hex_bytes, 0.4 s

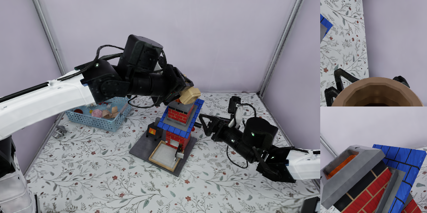R 162 447 471, -52 7 85, 75 52 42, 61. L 68 308 449, 76 44 49, 55 -83 -11, 45. Camera 678, 0 64 77, 100 1 0

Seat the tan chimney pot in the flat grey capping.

80B7F77FF80A80D8055749858CB85786D9B5AFFAA3
